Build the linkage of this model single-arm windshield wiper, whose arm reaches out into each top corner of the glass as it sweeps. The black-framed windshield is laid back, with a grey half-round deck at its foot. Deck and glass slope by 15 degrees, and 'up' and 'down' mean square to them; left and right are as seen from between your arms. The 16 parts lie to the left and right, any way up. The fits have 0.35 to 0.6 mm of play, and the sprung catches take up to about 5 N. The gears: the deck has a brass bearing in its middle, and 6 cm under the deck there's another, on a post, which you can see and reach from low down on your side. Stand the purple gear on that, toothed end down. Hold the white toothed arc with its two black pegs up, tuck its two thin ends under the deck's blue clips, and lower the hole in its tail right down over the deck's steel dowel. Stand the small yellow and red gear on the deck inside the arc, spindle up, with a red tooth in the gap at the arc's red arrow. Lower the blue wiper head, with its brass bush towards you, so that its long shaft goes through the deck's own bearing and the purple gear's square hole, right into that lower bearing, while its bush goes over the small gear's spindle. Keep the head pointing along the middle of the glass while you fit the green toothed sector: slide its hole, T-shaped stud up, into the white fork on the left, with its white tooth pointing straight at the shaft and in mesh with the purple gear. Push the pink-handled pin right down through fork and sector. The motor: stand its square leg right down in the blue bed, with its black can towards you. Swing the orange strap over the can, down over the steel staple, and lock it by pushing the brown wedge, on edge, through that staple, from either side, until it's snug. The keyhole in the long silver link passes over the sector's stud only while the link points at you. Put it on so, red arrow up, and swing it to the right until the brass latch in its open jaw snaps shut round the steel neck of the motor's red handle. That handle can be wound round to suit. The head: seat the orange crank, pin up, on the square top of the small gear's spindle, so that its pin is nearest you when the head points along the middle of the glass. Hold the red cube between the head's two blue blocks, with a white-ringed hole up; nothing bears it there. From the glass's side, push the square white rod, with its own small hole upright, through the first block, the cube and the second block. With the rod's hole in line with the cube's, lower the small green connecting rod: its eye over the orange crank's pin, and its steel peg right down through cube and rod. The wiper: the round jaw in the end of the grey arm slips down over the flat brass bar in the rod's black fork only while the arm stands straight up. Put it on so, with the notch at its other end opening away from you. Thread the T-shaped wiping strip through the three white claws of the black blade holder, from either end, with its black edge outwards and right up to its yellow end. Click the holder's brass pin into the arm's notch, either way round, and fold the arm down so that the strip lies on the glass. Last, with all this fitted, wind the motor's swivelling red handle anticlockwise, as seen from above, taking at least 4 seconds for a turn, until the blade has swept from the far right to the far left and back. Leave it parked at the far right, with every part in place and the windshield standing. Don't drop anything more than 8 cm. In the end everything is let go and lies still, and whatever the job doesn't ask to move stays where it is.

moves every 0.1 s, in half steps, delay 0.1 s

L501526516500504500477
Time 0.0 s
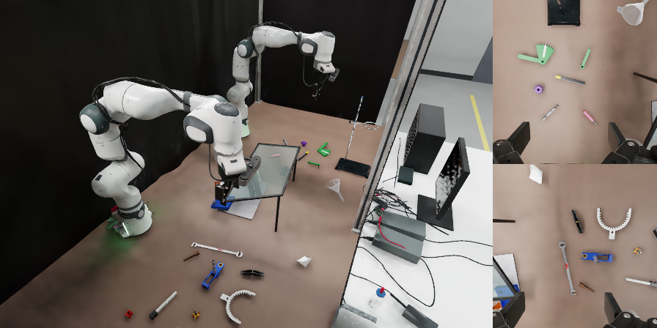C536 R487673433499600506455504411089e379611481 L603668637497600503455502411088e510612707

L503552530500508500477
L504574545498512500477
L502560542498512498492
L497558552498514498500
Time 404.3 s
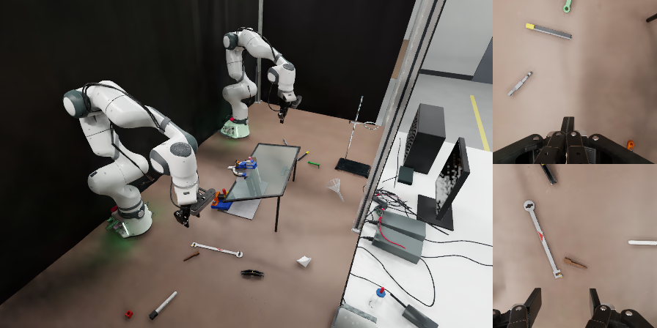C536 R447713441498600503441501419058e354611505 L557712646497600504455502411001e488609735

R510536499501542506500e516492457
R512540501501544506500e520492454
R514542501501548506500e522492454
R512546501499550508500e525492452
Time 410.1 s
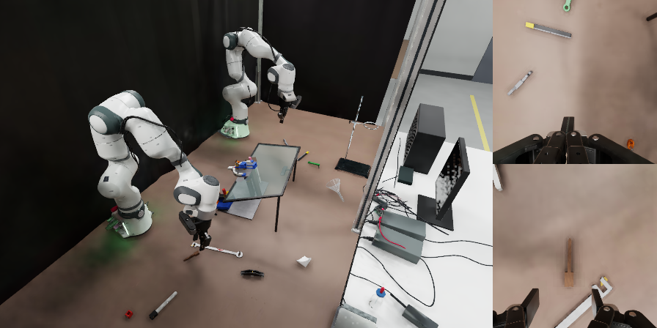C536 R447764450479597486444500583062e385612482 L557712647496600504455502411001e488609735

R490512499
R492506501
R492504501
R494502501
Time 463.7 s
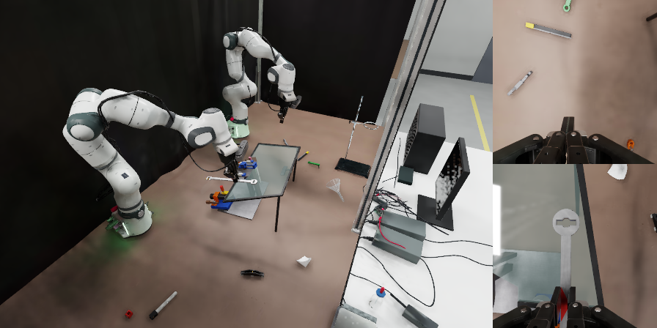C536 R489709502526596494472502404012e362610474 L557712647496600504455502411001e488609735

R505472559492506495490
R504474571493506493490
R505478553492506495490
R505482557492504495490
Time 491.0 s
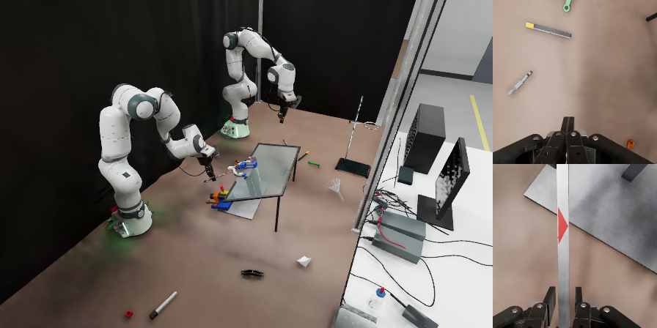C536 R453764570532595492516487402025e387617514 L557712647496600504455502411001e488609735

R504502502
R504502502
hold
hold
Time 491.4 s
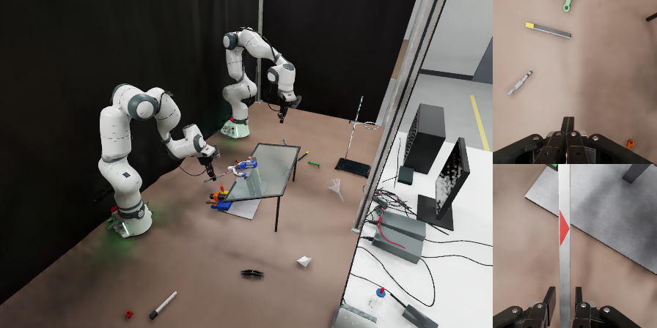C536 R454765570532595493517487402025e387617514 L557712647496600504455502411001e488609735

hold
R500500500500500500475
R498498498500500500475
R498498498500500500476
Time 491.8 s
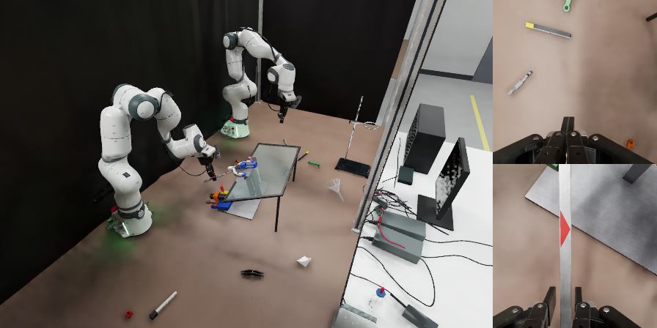C536 R454765571532595492516487402019e387617514 L557712647496600504455502411001e488609735

R498498498500500500488
R498498498500500500488
R498498498500500500488
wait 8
R499492492497496506490
R497484486495492510490
R498476474493484515490
R497470466492480517490
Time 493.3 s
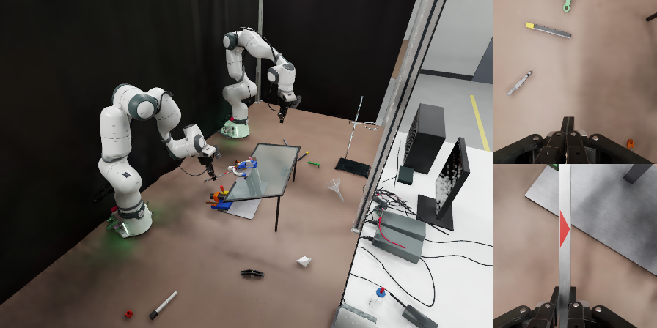C536 R454764570530595492519486403013e387617514 L557712647496600504455502411001e488609735

R500468458490476517490
R502468452491472515490
R507470448491470513490
R511474449491468511490
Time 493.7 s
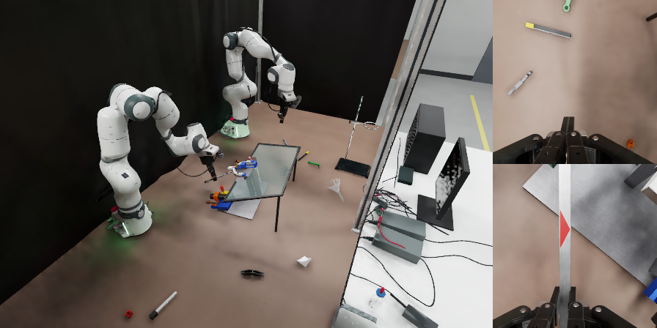C536 R455761565525596490532482407012e386615510 L557712647496600504455502411001e488609735

R513476449491468509490
R515478451493468507490
R519478451493468507490
R521480452493466507490
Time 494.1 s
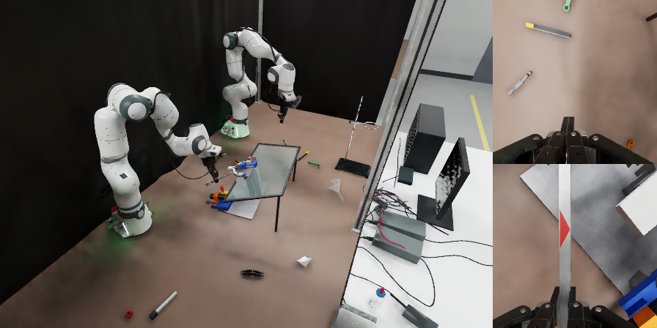C536 R458759557524597489548478415012e384614507 L557712647496600504455502411001e488609735

R522480454493466507490
R524480456493466507490
R524482460495470506490
R521482466495474506490
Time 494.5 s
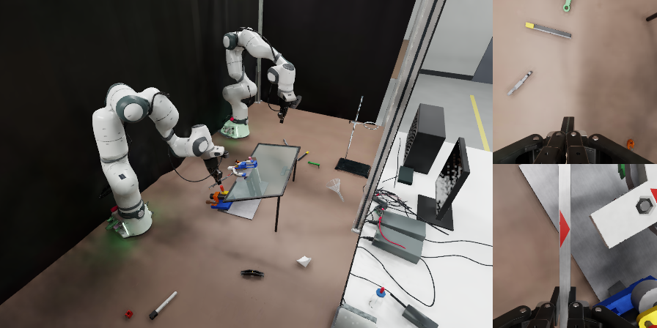C536 R463757551524596488562475426012e384613504 L557712647496600504455502411001e488609735

R517484471497478506490
R510488481499484506490
R507488485500486504490
R509490487500488504490
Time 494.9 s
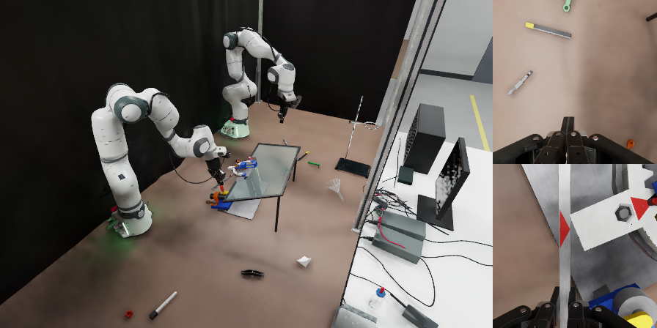C536 R466756547524596488570474434012e384613503 L557712647496600504455502411001e488609735

R509488485500486504490
R511488485500486504490
R513488485500486504490
R511490489502488504490
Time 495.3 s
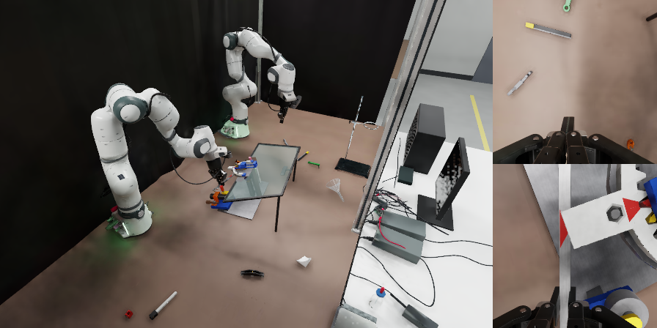C536 R467755545524596487574473438012e384613502 L557712647496600504455502411001e488609735

R507492495502492504490
R504492498504494504490
R502492500
R502494500
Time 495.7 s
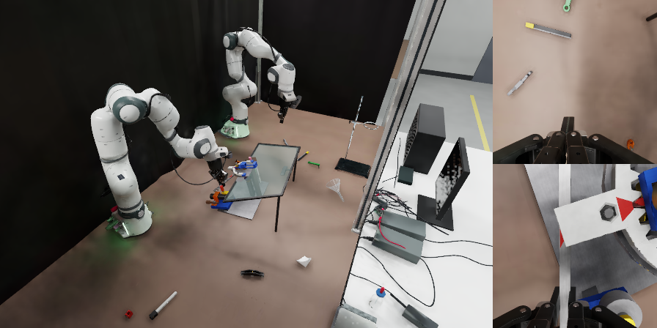C536 R468755544524596488576473441012e384613502 L557712647496600504455502411001e488609735

R502494500
R502494502
R500494502
R500496502
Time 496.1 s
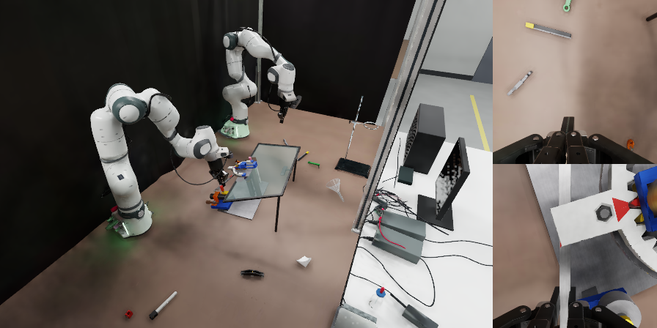C536 R468755544523597489577475441012e383613501 L557712647496600504455502411001e488609735

R498496504
R498498502
hold
hold
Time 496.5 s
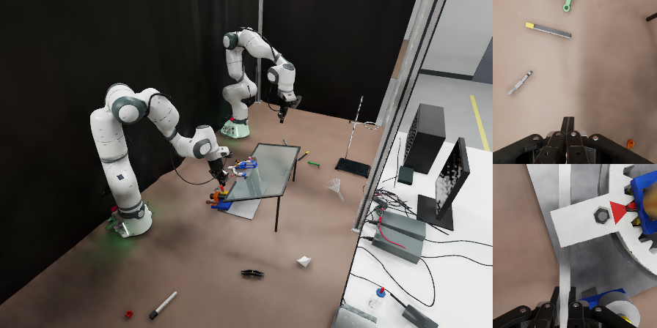C536 R469754544523597489577476442012e383612501 L557712647496600504455502411001e488609735

hold
R502502498500496500490
R506502497500494498490
R511500493500490498490
R513500491498488498490
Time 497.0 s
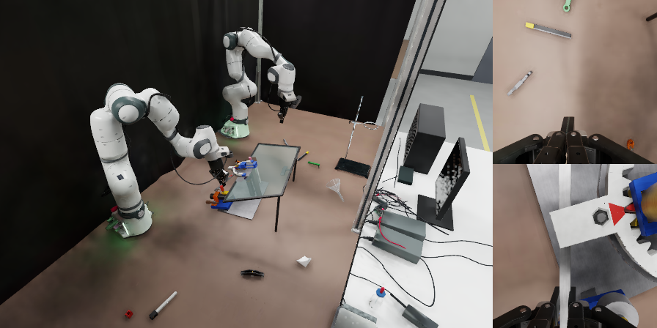C536 R469754544523597490578476443012e383612501 L557712647496600504455502411001e488609735

R513500489498488500490
R515500491496488500490
R511500493498490500490
R508500499498494500490
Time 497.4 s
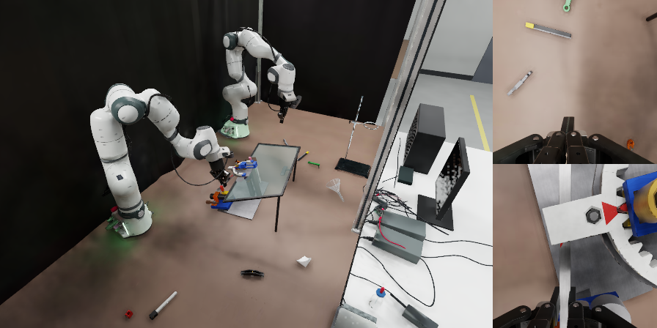C536 R471754543523597491581475447012e383612500 L557712647496600504455502411001e488609735

R506500501
R504502502
R504502502
R504502502
R504502502
R504502502
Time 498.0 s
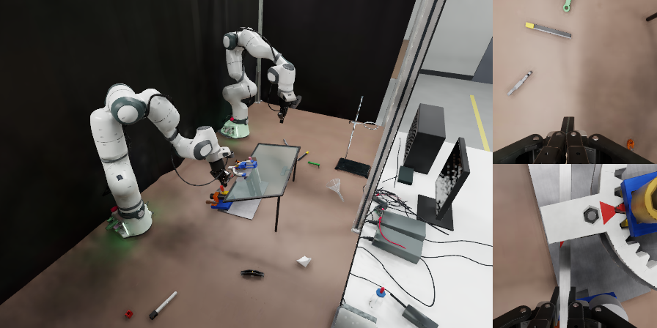C536 R471754542524597491582475448012e383612500 L557712647496600504455502411001e488609735

hold
hold
hold
hold
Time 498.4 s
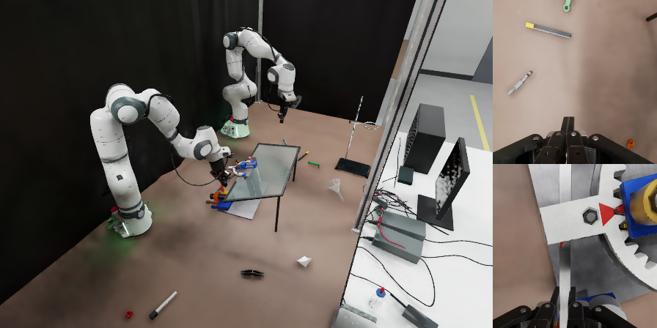C536 R471753542524597491582475448012e383612500 L557712647496600504455502411001e488609735

hold
hold
hold
hold
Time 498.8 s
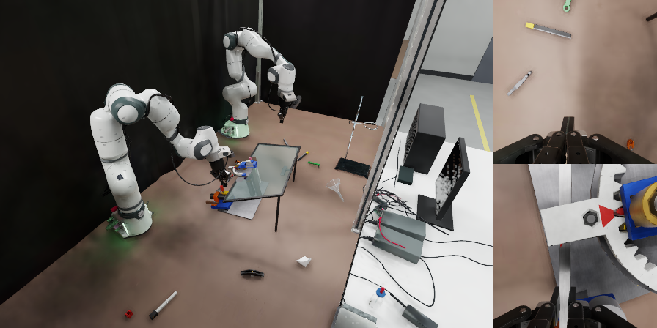C536 R471753542524597491582475449012e384612500 L557712647496600504455502411001e488609735

hold
hold
hold
hold
hold
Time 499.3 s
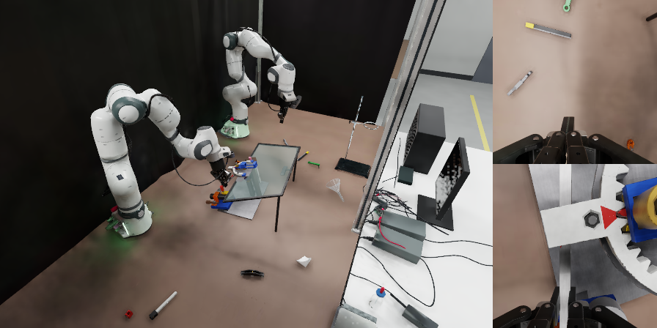C536 R471754543524597491582475449012e384613501 L557712647496600504455502411001e488609735

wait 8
R502500498500498500490
R506500497
R509498495498494500490
R511498493498492500490
R515496491498490500490
R515496491498488502490
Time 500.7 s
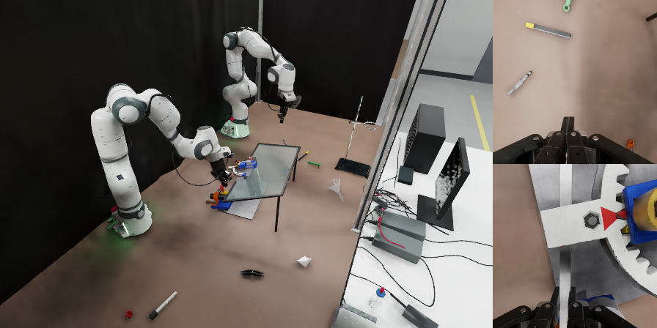C536 R472754542524597490583474450012e384613501 L557712647496600504455502411001e488609735

R517496492498488502490
R517498492498488502490
R517498492498488502490
R517498492498488502490
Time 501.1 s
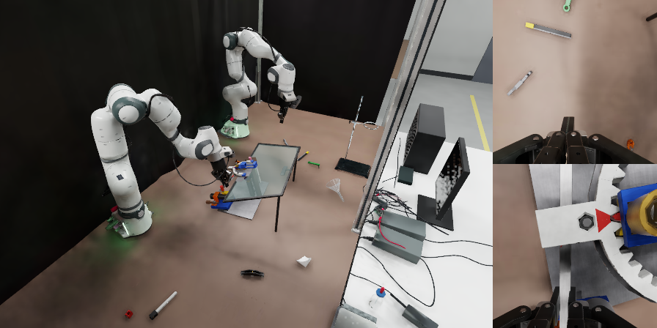C536 R473753542524596490585474454012e384613501 L557712647496600504455502411001e488609735

R517496492498488502490
R519494492500488502490
R519494492500488502490
R519494492500486502490
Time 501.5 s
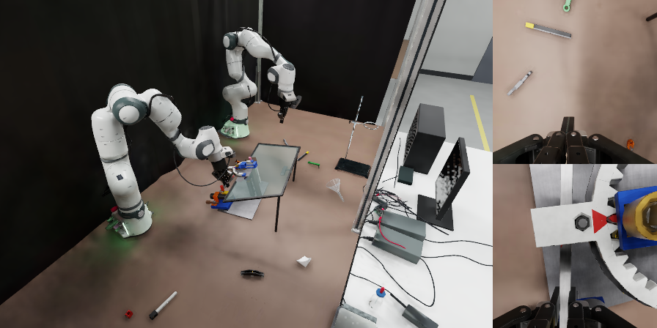C536 R474753541525596489586473457012e385613501 L557712647496600504455502411001e488609735

R519494492500488502490
R519496492500488502490
R519496494500488502490
R519496494500488504490
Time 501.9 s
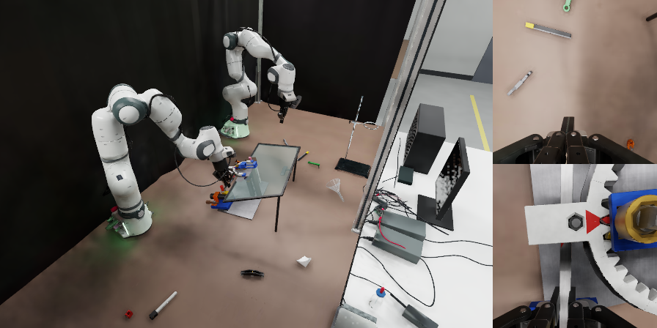C536 R476752540525596489588473461012e385613501 L557712647496600504455502411001e488609735

R517496494500490504490
R517496494502492502490
R517496494502494502490
R517496494502494502490
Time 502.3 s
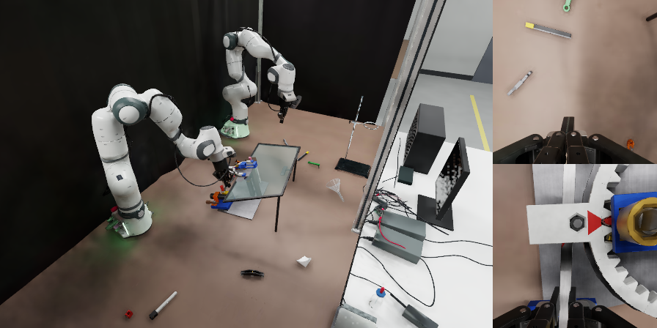C536 R476752540525596489589473463013e385613501 L557712647496600504455502411001e488609735

R517496494
R517496494
R517496494
R517496494
